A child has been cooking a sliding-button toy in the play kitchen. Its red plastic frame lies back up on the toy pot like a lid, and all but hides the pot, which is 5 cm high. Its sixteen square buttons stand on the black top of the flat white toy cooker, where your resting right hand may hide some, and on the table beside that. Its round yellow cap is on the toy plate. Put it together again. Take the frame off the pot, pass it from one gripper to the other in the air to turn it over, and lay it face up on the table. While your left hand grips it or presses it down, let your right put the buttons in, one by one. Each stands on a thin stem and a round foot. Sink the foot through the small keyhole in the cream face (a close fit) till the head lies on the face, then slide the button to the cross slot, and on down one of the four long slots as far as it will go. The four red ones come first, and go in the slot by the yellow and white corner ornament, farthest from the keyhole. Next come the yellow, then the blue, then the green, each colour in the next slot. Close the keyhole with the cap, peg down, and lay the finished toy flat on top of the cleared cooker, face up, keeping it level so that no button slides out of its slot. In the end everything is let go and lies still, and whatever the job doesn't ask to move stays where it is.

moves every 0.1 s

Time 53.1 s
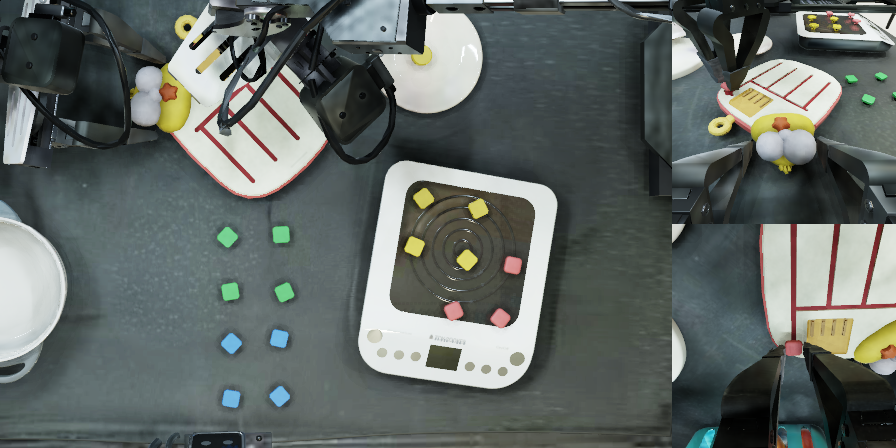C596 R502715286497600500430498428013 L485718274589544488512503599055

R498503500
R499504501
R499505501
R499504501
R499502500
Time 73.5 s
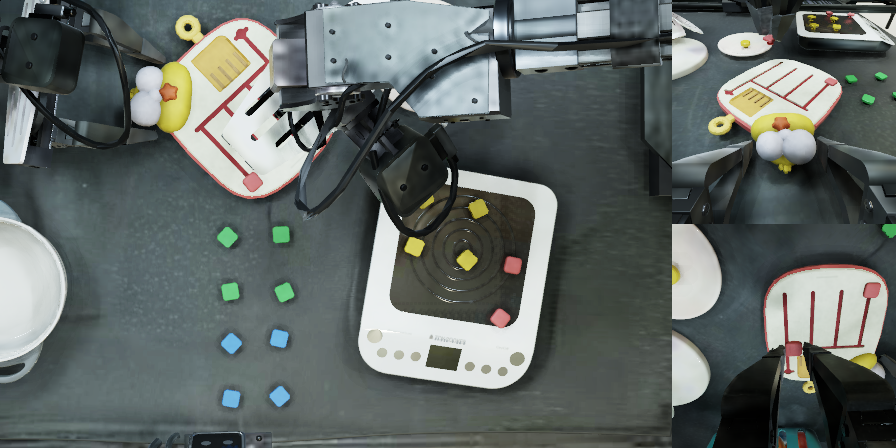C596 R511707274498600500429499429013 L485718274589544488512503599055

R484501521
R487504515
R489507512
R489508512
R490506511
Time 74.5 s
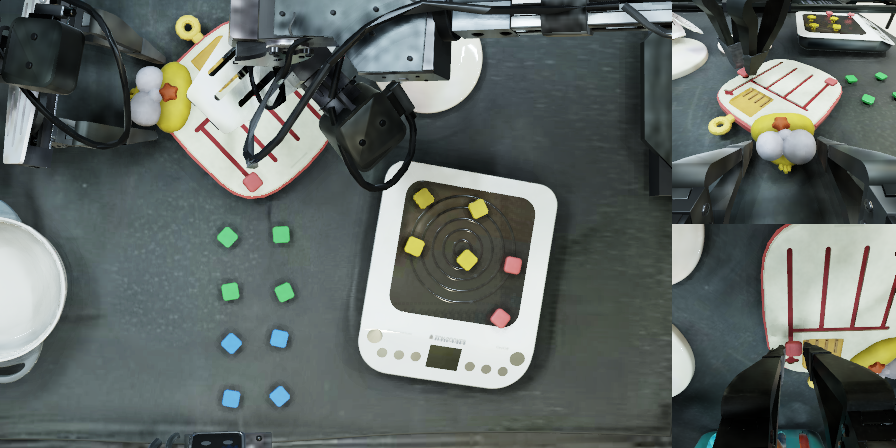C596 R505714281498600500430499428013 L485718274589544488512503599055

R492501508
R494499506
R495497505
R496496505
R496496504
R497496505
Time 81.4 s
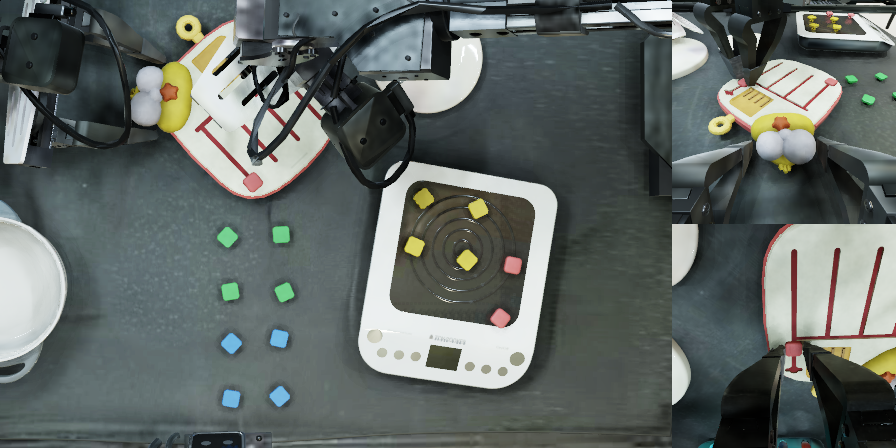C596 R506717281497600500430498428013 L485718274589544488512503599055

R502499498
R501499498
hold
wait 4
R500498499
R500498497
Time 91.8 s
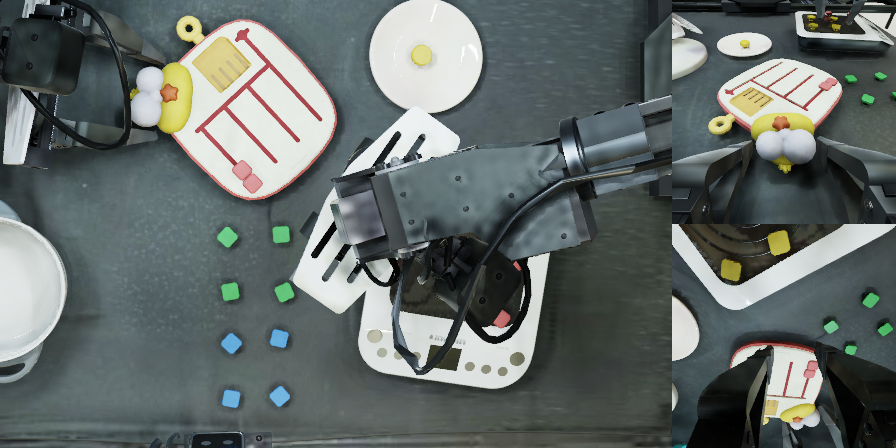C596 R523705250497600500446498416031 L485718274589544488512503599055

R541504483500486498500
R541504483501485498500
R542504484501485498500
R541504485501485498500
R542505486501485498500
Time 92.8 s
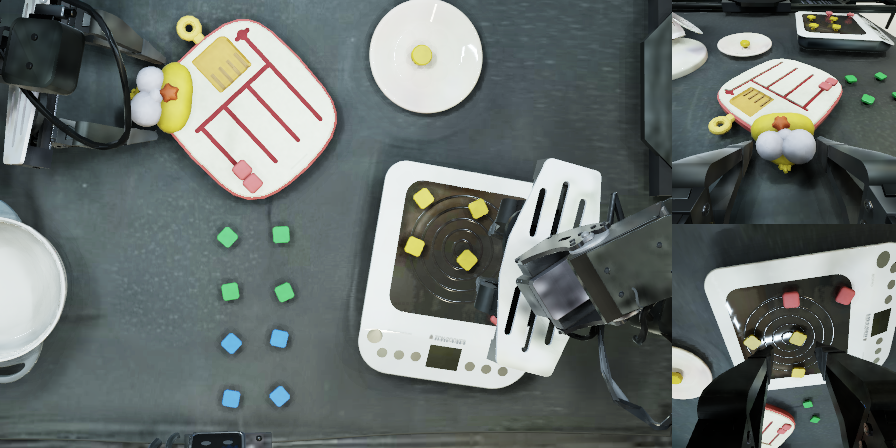C596 R553705239498600499477498403031 L485718274589544488512503599055

R519513493501494498500
R516512494502495498500
R514511496502496498500
R512510497501496498500
R508512499501498498500
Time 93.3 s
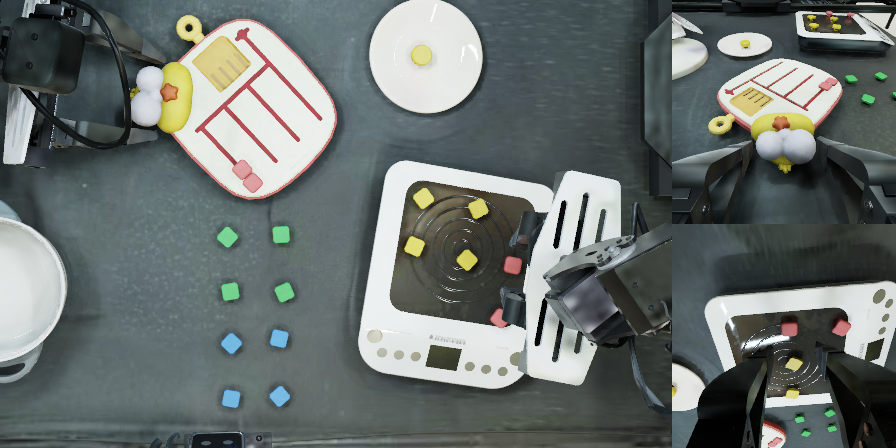C596 R558707237498600498482498402031 L485718274589544488512503599055

R506514500501498497500
R504514499501498497500
R505515500502499497500
R505513500502499497500
R505511501502498497500
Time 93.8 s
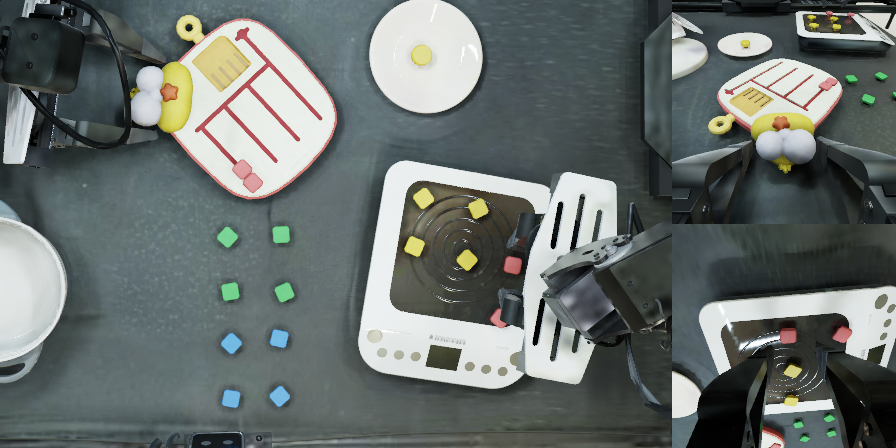C596 R558709237498600498482497402031 L485718274589544488512503599055

R506510501503498497500
R505509501502499497500
R505508500502499497500
R505508501502499497500
R504506500
R502504500
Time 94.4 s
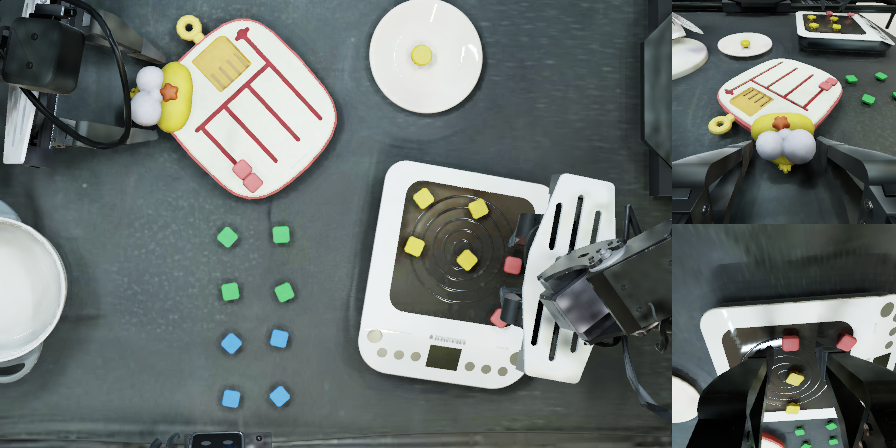C596 R559711237500600499483499401031 L485718274589544488512503599055

R502502500
hold
hold
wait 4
R500500500500500500469
R500500500500500500469
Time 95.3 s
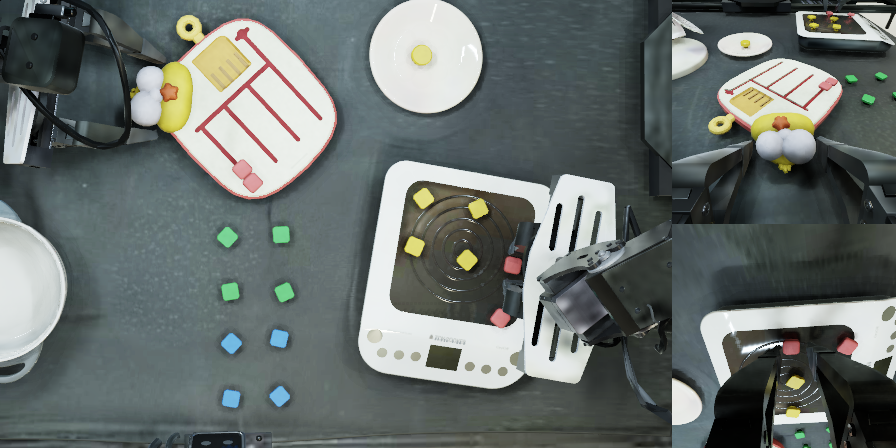C596 R559712237500600499483499401015 L485718274589544488512503599055

R500500500500500500483
R500500500500500500488
R500500500500500500488
R500500499500500500488
R500495500
R499490500
R487482509500503501490
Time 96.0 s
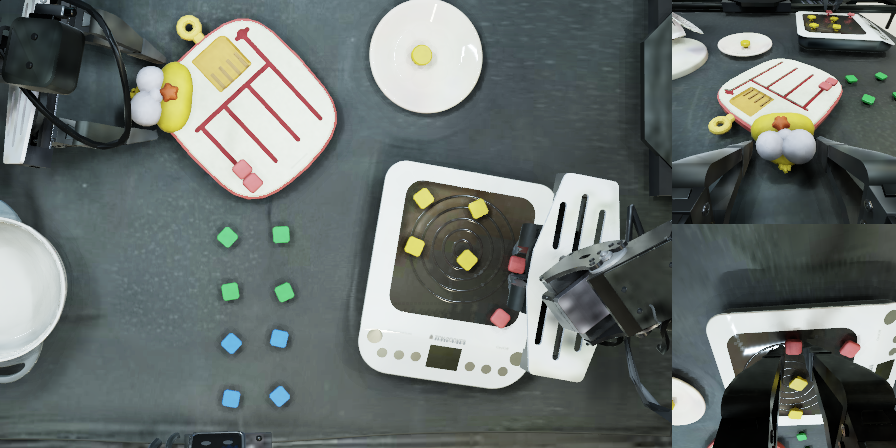C596 R560711238502600501483501401013 L485718274589544488512503599055

R473474518499506502490
R463479525499510502490
R462487528499513502490
R462493527499513502490
R472496519500509502490
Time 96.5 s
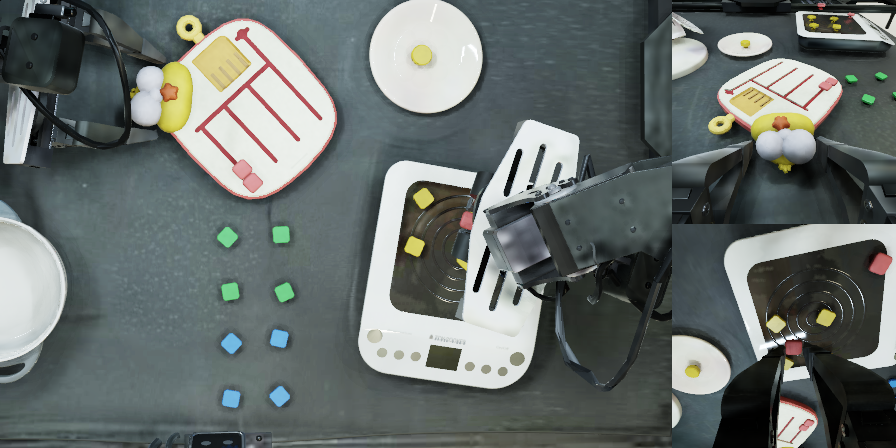C596 R547706248501600500469500405013 L485718274589544488512503599055

R472496520500509502490
R469497522500510502490
R463496528500512502490
R471496521500509502490
R472496521500509502490
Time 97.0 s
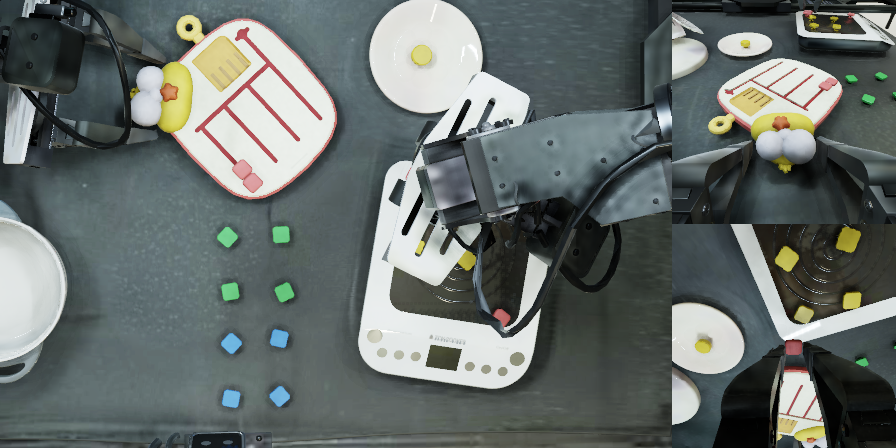C596 R536706256500600500456500410013 L485718274589544488512503599055

R468496523500510502490
R463496529500512502490
R472495523499510502490
R471495522499510502490
R468495524500511502490
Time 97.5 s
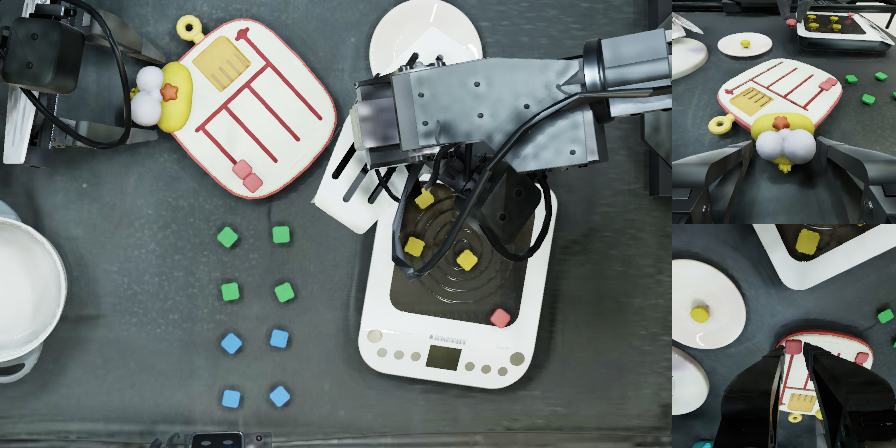C596 R525706265500600500444500417013 L485718274589544488512503599055

R464495528500512502490
R472494523500509502490
R472497523500509503490
R471499523500509503490
R470500525500509503490
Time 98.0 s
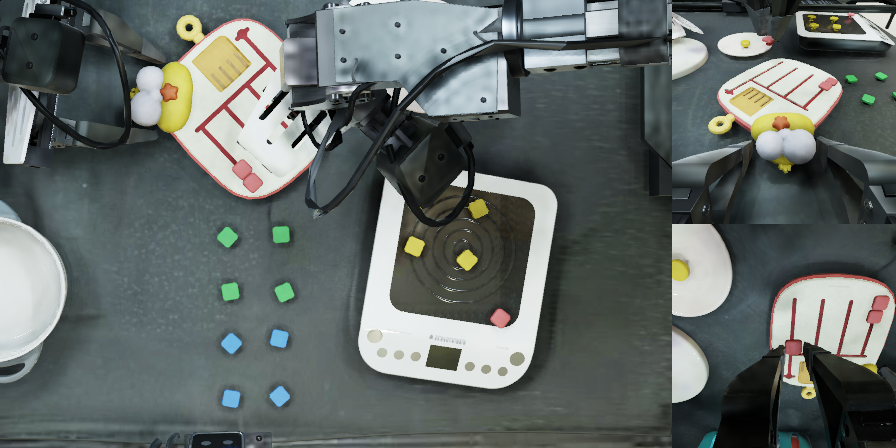C596 R513708274499600500434500425012 L485718274589544488512503599055

R477497520500507502490
R483501516500505502490
R486504513500502502490
R487505512500501503490
R487502511500501503490
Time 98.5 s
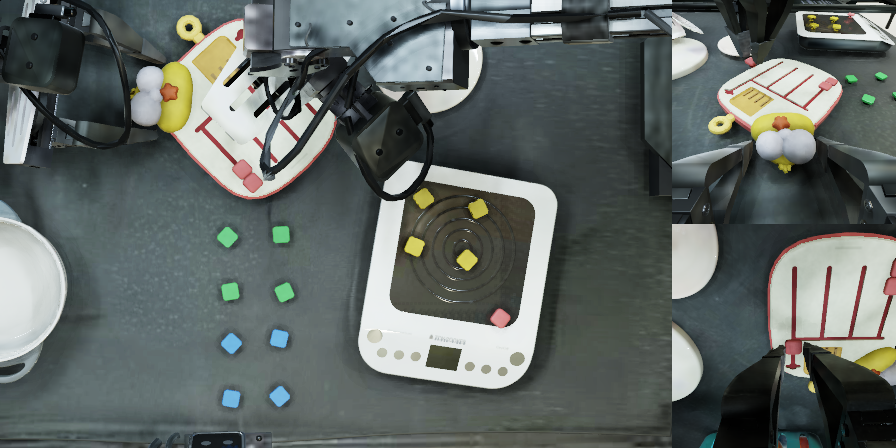C596 R508712279500600500431500428012 L485718274589544488512503599055

R489500509500501503490
R489498509
R490497509
R489497510500501503490
R489498510
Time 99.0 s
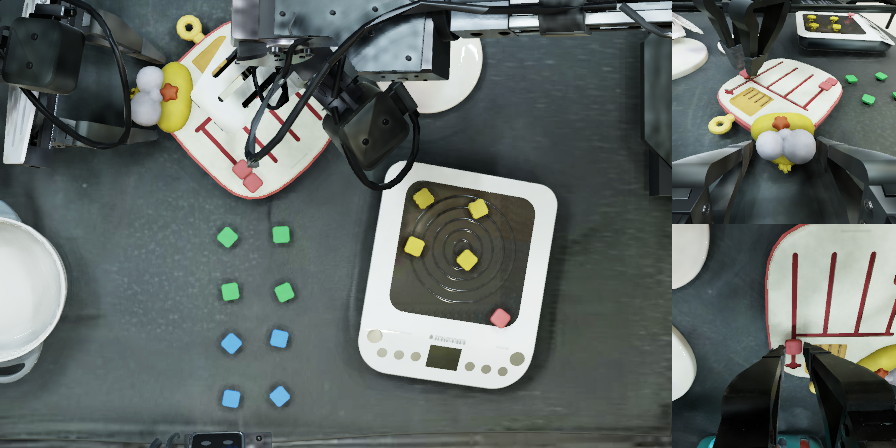C596 R506715281500600500431500428012 L485718274589544488512503599055

R489496510500502503490
R491494508501501503490
R492493506501501503490
R493492505
R494493504
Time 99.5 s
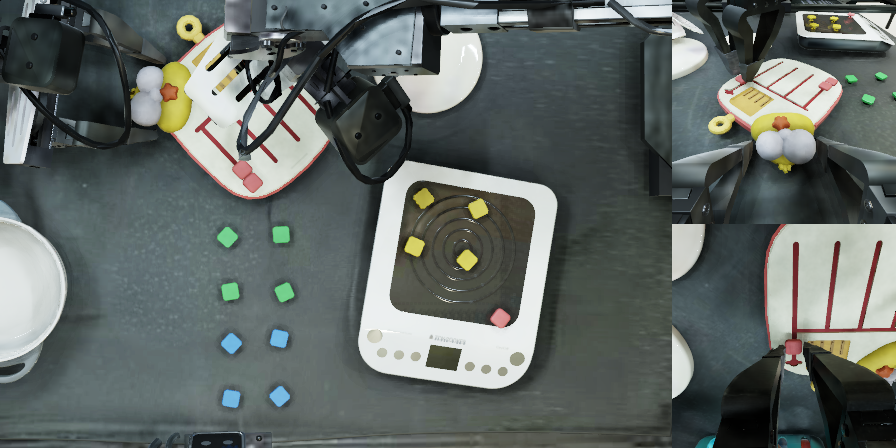C596 R505715282500600500431500428012 L485718274589544488512503599055

R494493504
R495494504
R496495504
R498495502
R499496501
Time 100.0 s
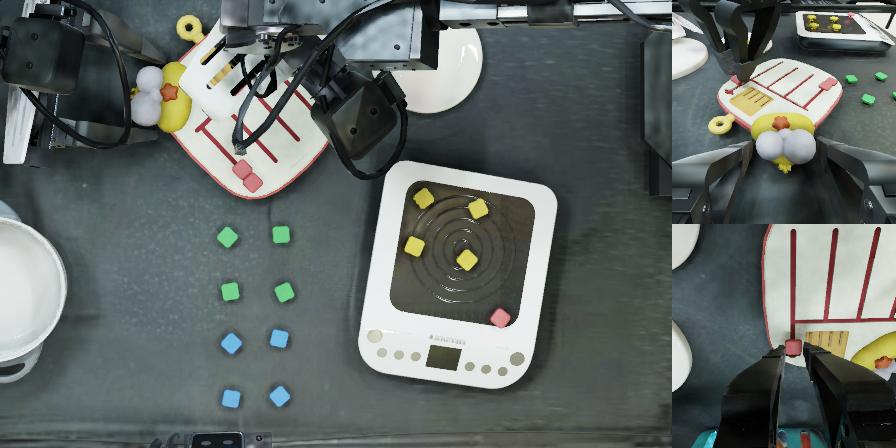C596 R504714283498600501430499428012 L485718274589544488512503599055

R499497501
R499497500
R499497500
R499498500
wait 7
R499501502
R497502504
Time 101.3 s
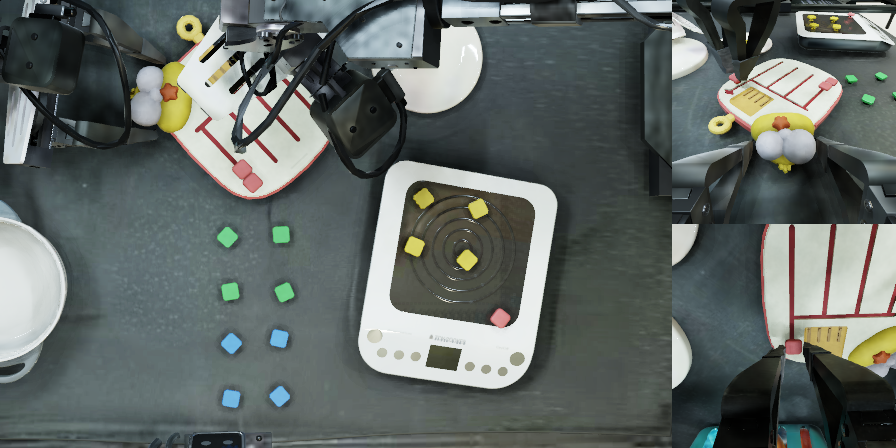C596 R503713283497600501430499429012 L485718274589544488512503599055

R496503505
R496505506
R499508505
R500509503
R501509501
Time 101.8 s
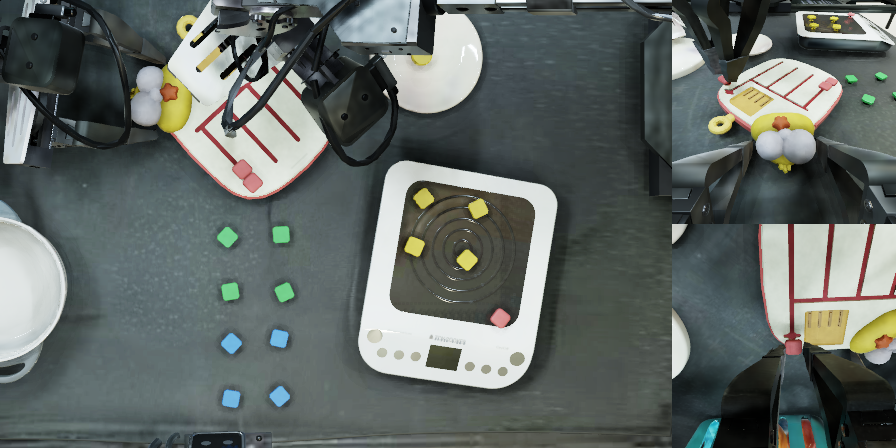C596 R502713286495600501429497429012 L485718274589544488512503599055

R501508500
R502508499
R503508499
R502508500
R502506499
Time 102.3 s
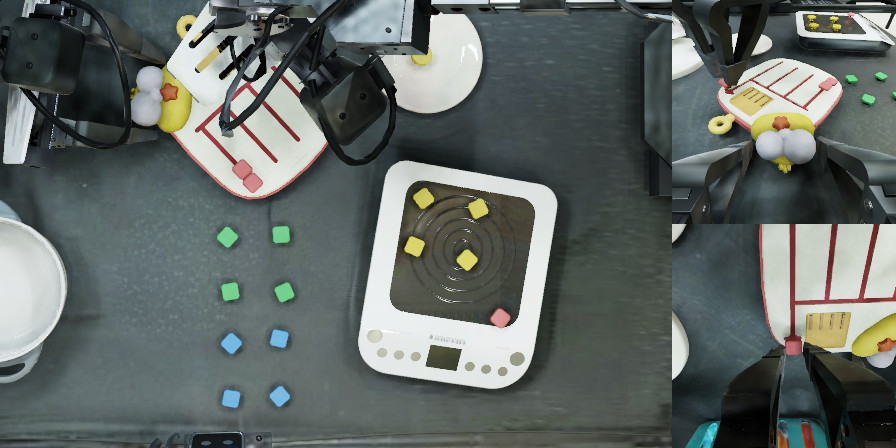C596 R502714286497600501430498429012 L485718274589544488512503599055

R502504499
R501502499
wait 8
R500501500
R499503499
R499504500
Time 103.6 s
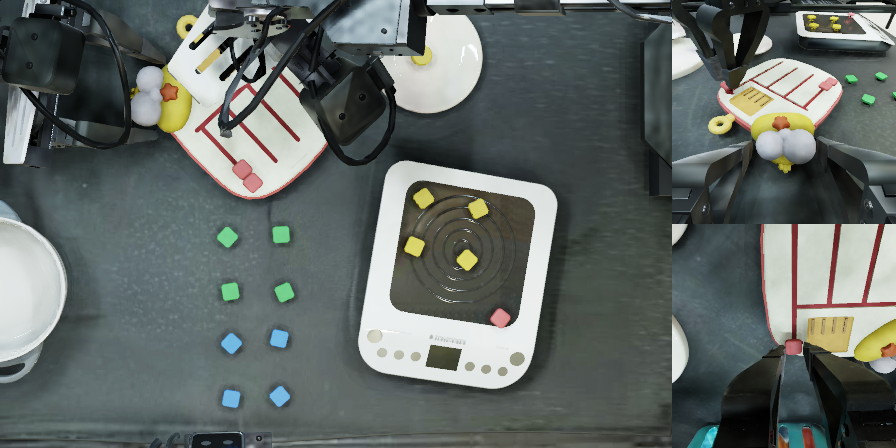C596 R502715286498600501430499429012 L485718274589544488512503599055

R498505499
R498505500
R499506500
R499504500
R500502500
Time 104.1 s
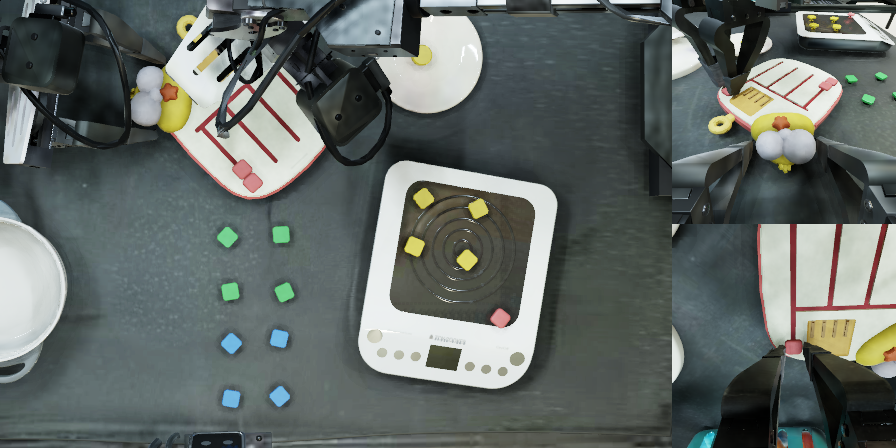C596 R501716286497600501430499429012 L485718274589544488512503599055

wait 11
R500501497
R500500494
R500500492500499499490
R500500492
R502498492
R504496491
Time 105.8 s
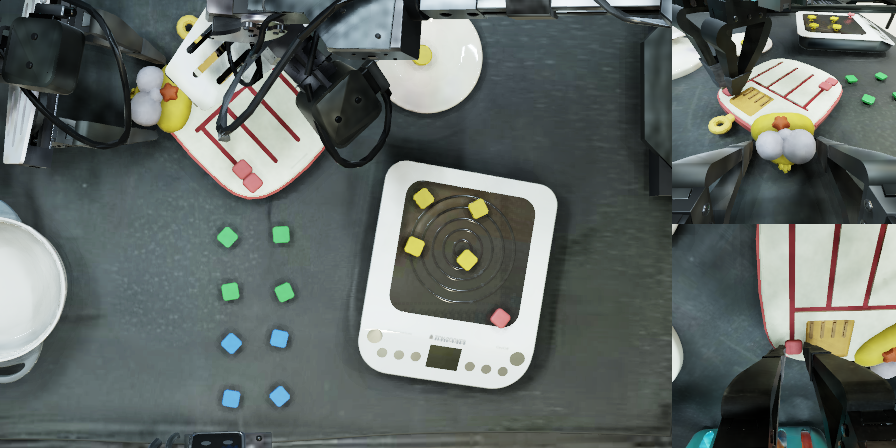C596 R501717285497600501430499429012 L485718274589544488512503599055

R504496490
R505496489
R507497489499500500490
R506497489
R506497492
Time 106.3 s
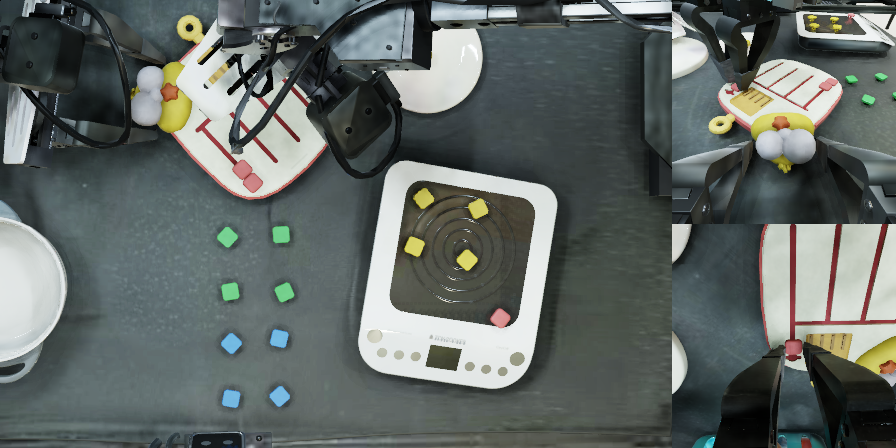C596 R504717283498600501430499429012 L485718274589544488511504599055

R506498493
R507498492
R507498492
R505499492
R504499494
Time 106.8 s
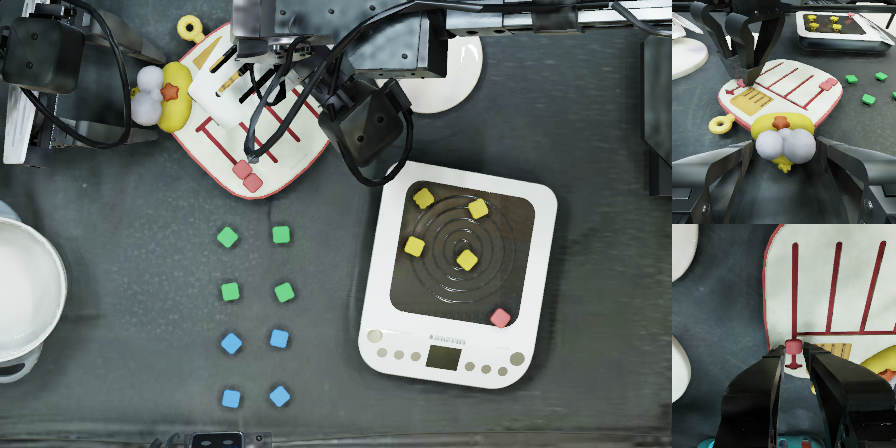C596 R506717282497600501430499428012 L485718274589544488512503599055

R502498496
R502499496
R502498496
R502498496
R502498496
R502498496
R502498496
R501498496
R503497495500501500490
R504496493
R505496493
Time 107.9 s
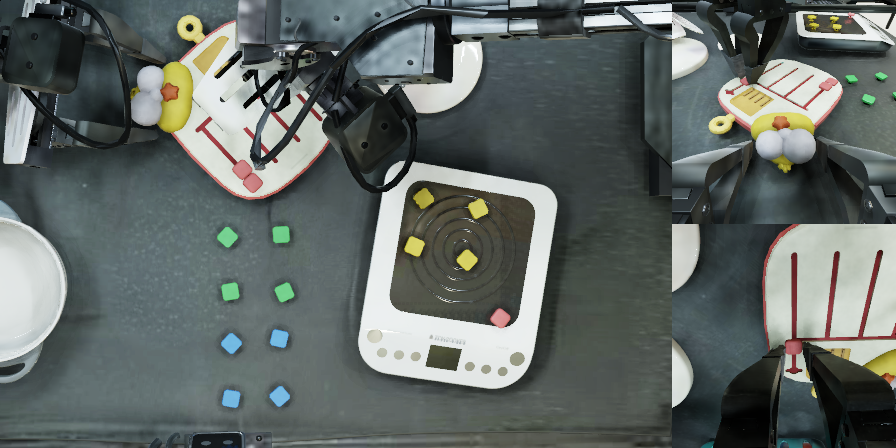C596 R507717281498600501430499429012 L485718274589544488512503599055

R505497493
R503496495
R501497497
R500497498
R500497499
R500496498
R500496498
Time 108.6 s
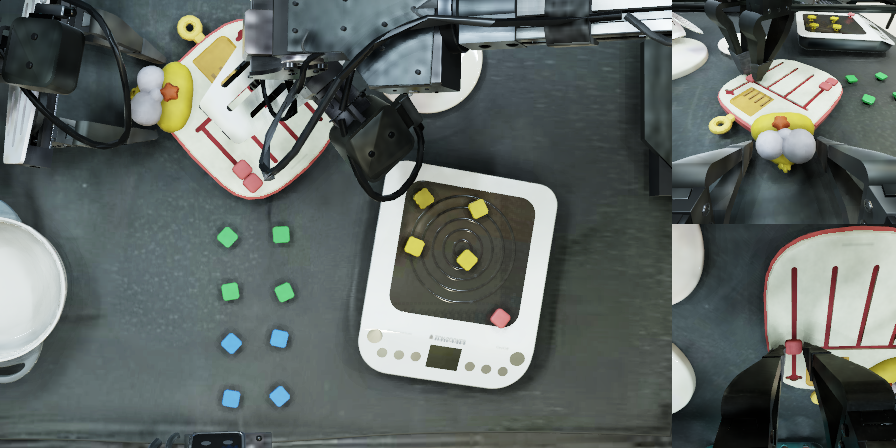C596 R508717279498600501430499429012 L485718274589544488512503599055

R499497499
R499497501
R499497501
R499497501
R498498501
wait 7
R498500503500500501490
R496501505
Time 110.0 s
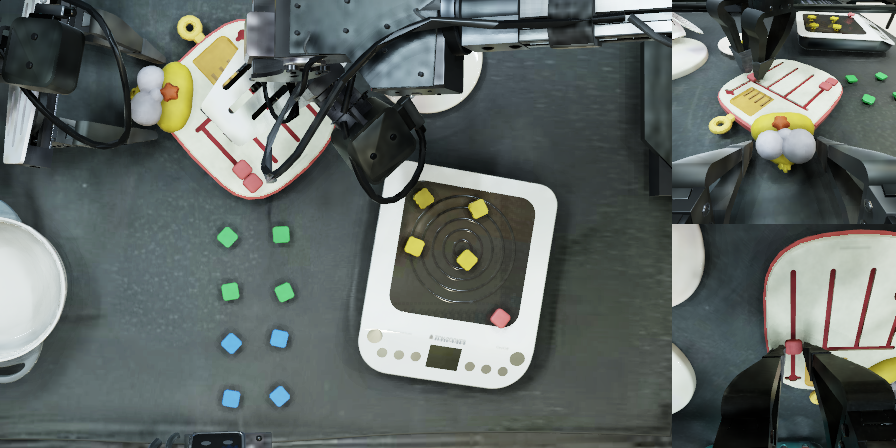C596 R508717279498600501430499429012 L485718274589544488512503599055

R495502507499501501490
R495503509
R495504509500502500490
R496505506
R498505505
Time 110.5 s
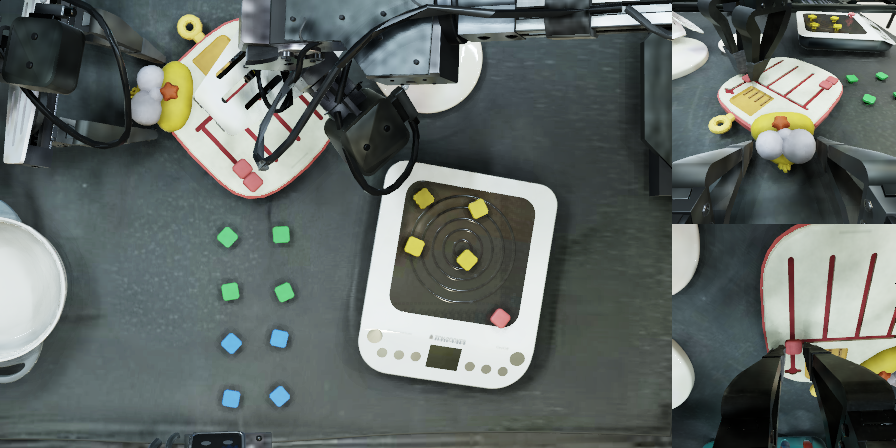C596 R507716280497600500429498430012 L485718274589544488511503599055

R500504501
R501502499500499500490
R501501498
R502501498
R502502499
R501501499
R502501499
R502502499
R502501499
R502501499
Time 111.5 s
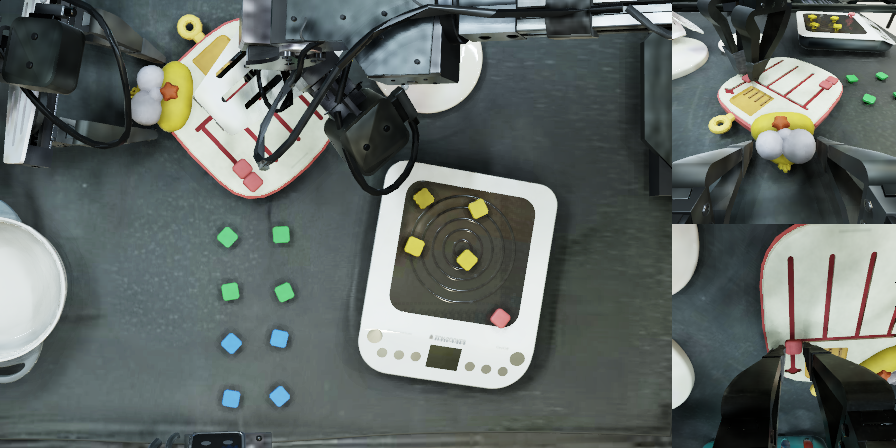C596 R507716280496600500429497430012 L485718274589544488511503599055

R502501499
R501501499
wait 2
R501504498500499498490
R500505496500499498490
R500507494500498496490
R499508494500498496490
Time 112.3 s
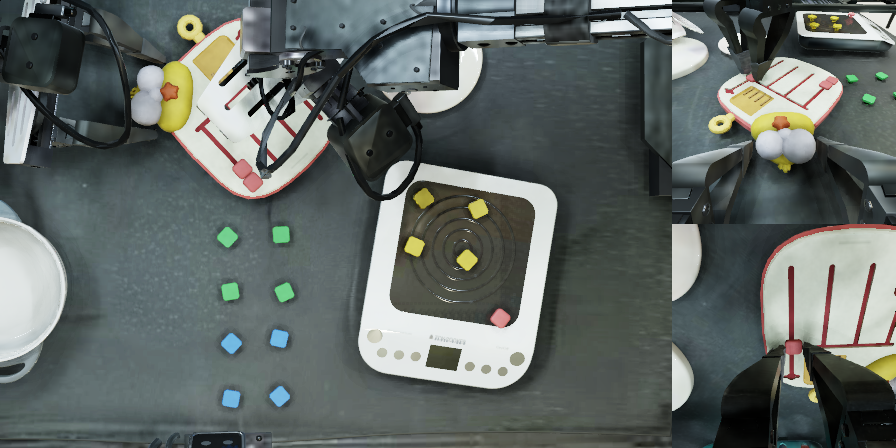C596 R507717279498600500430499429012 L485718274589544488512503599055

R498507494500498497490
R497506494
R495505492
R493505491
R491505489
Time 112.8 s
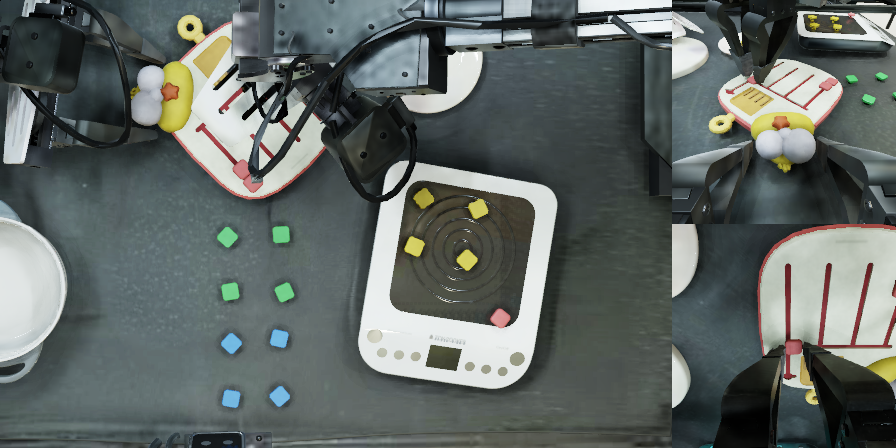C596 R506717278500600501431500428012 L485718274589544488511503599055

R491505488
R493505491
R494505491
R493505491
R494505491
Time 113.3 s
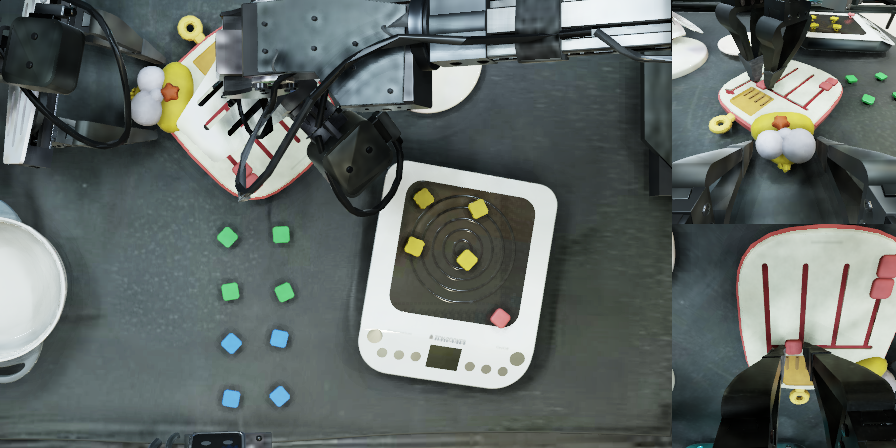C596 R504717276499600501431500427012 L485718274589544488512503599055

R493505491
R493505491
R493505491
R493505492
R492505490
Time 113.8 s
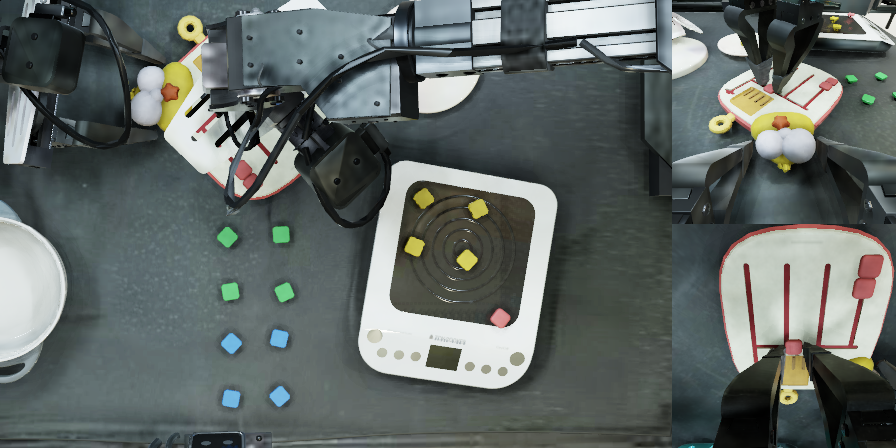C596 R501717274500600501431500427012 L485718274589544488512503599055

R493505491
R494505491
R493505491
R493505491
R494506491
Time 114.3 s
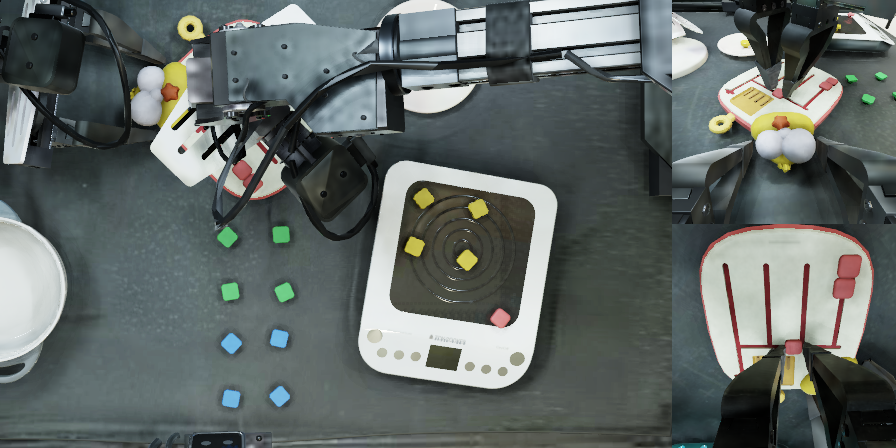C596 R499717271499600501431500427012 L485718274589544488512503599055

R493506491
R493505491
R493505491
R494506491
R494506491
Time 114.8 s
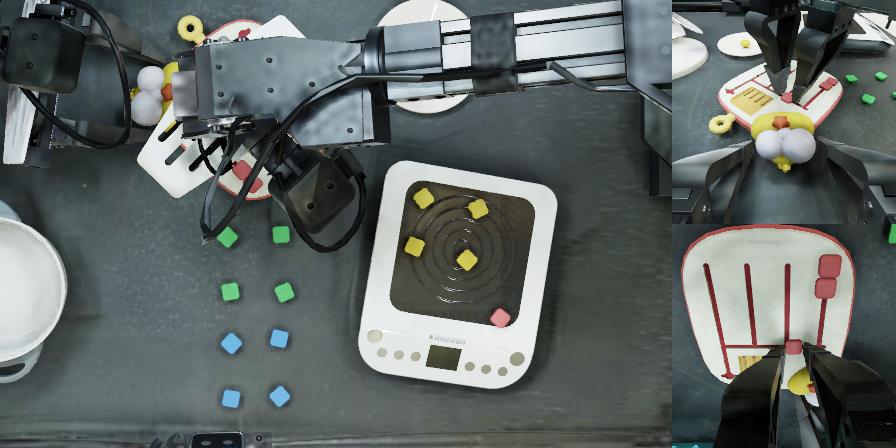C596 R497717269499600501431500427012 L485718274589544488512503599055

R494505491
R494506491
R494505490
R494506490
R495507490
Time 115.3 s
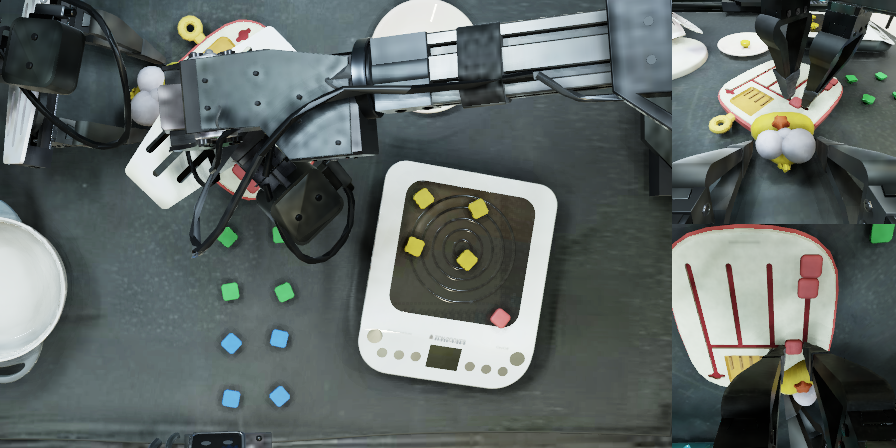C596 R495716267499600501431500428012 L485718274589544488512503599055

R495507489
R496504493500501500490
R497502496
R497500498499501500490
R496498500499502501490
R496498499
R496499499
R496499499
R496499499
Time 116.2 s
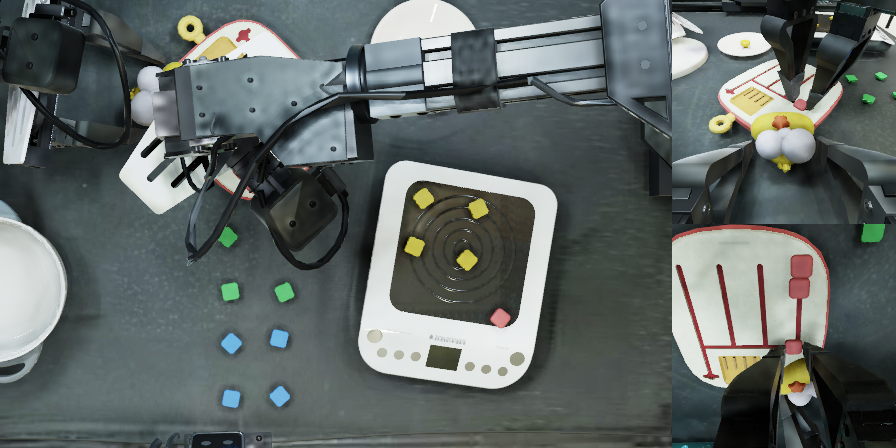C596 R494716266499600501430500428012 L485718274589544488512503599055

R496499499
R498500500
hold
hold
hold
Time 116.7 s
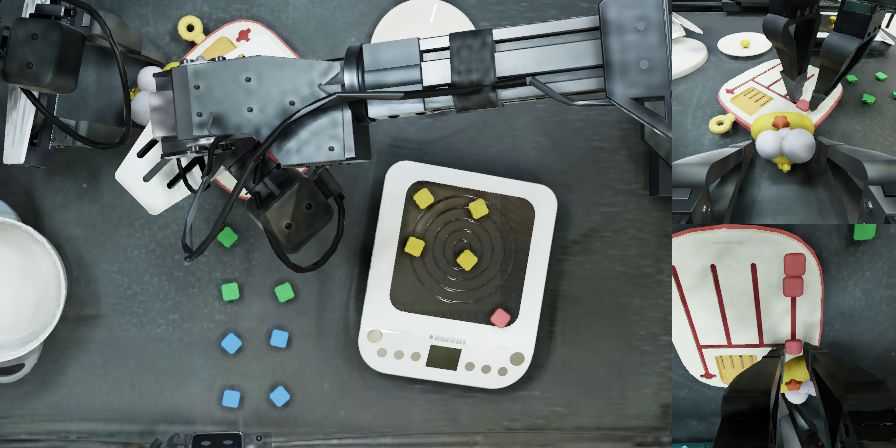C596 R493716266499600500430499429012 L485718274589544488512503599055

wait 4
R502499500
R504498501500501501490
R506498499
R507497497
R509497495
R509496493
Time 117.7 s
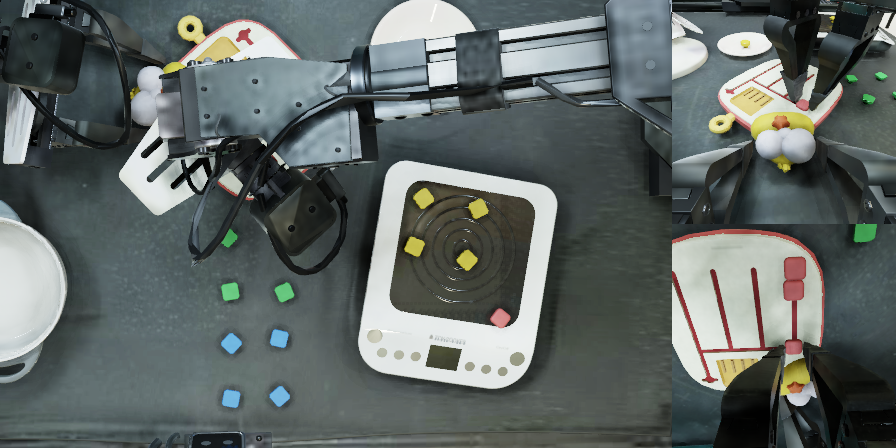C596 R494716266497600500428498430012 L485718274589544488512503599055

R509497493
R511497491
R511497489
R509497492
R508496494
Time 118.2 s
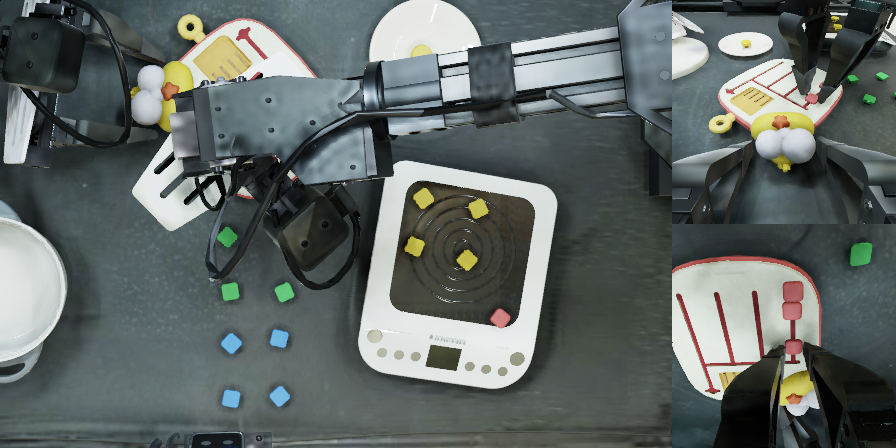C596 R496717263498600500429499430012 L485718274589544488511503599055

R509497494
R509497494
R509497494
R509497493
R508497494
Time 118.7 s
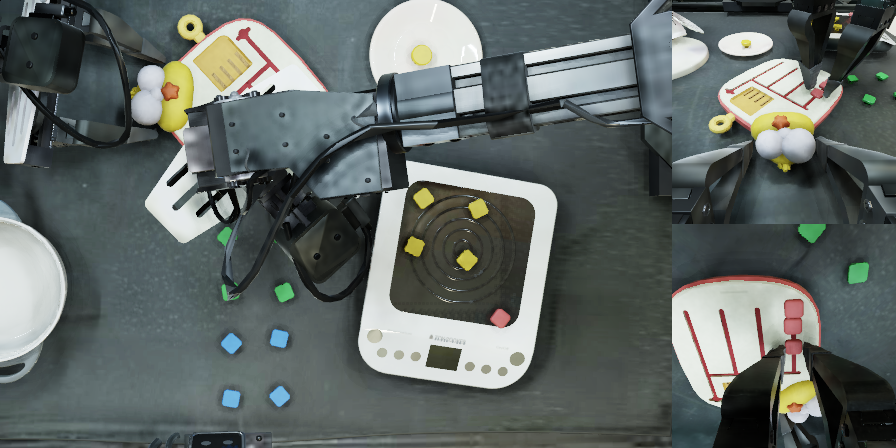C596 R499717261498600500429499430012 L485718274589544488511503599055

R507497495
R508497496
R505499496
R502502497
R502501497
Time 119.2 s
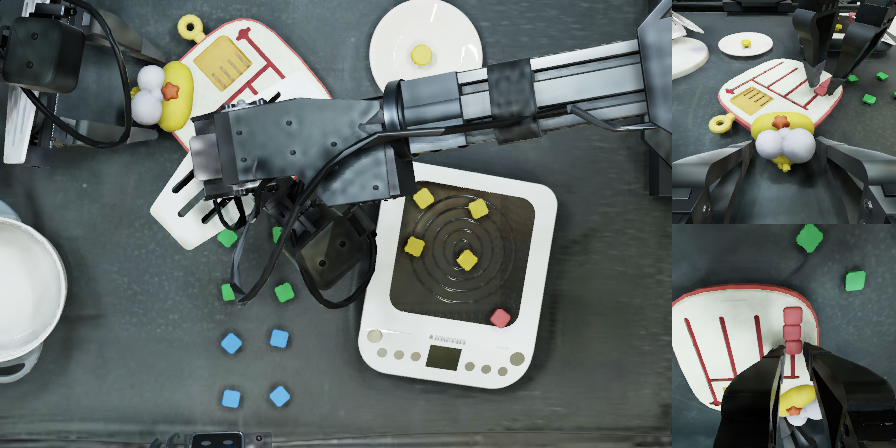C596 R499717260497600500429498430012 L485718274589544488511503599055

R503501498
R503501497
R502501498
R503501498
R503501498
R502501498
R502502498
R503501498
R503501498500500500514
R502501498500500499507
R502501498
R500500502
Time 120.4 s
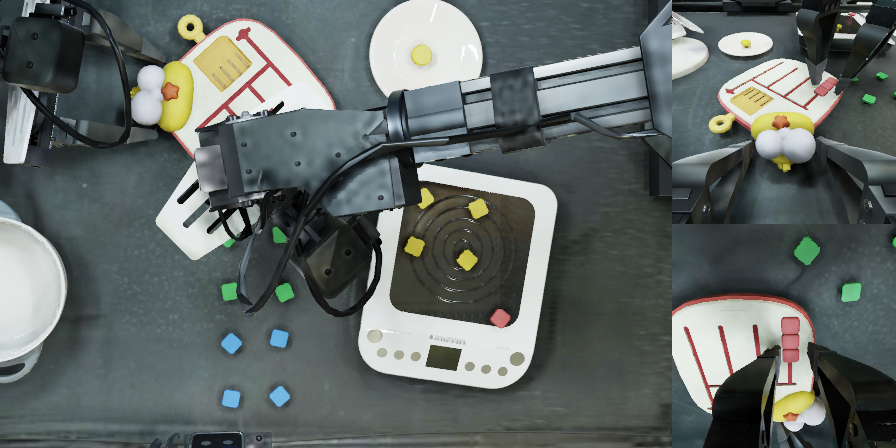C596 R500717258498600500429498429019 L485718274589544488511503599055

R499500504
R499500504
R499500504
R501486502500501500512
R504472500500501500512
R513466492500499502507
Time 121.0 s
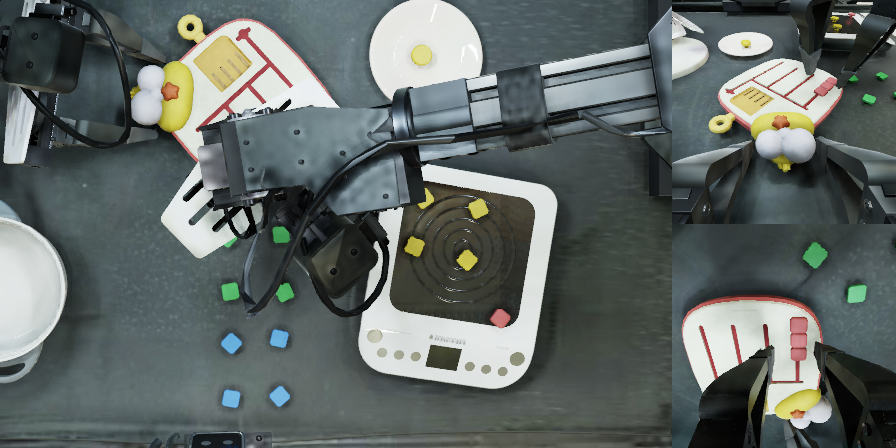C596 R502714258500600500429500430030 L485718274589544488511503599055

R521467485500497503500
R524477482500496502500
R528487479500495501500
R532493478500495500500
R536496477500495500500
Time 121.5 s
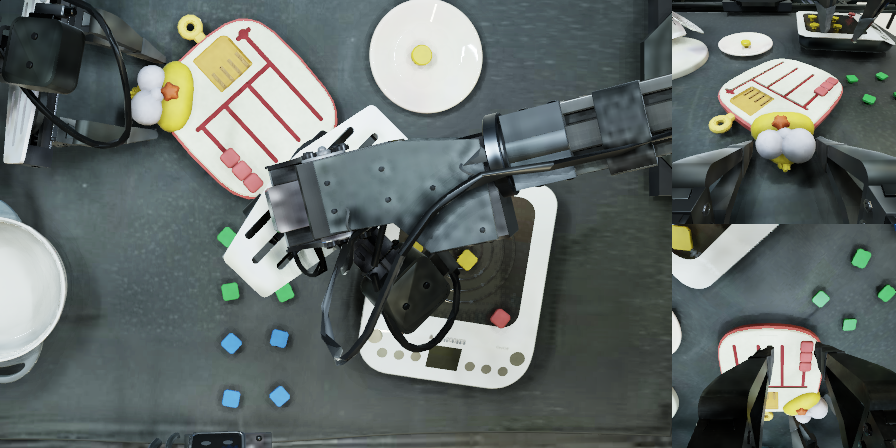C596 R514707251499600500432500427030 L485718274589544488511503599055

R526497483500496501500
R525497483500496501500
R529497482500496501500 L500499500499500501490
R535497478500495501500
R526498482499495501500
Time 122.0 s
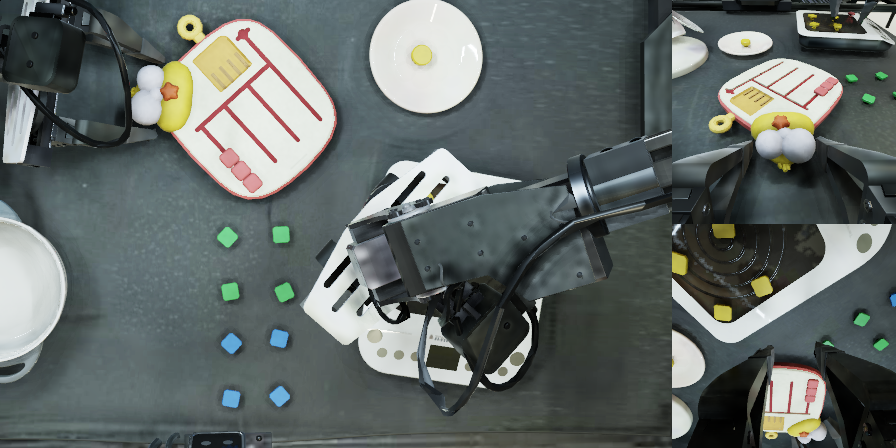C596 R527706243499600500436500423030 L485718274589545488512504599055

R526499483500495500500
R529499483500496500500
R536500478500494500500
R526499482500495501500
R525500484500496500500
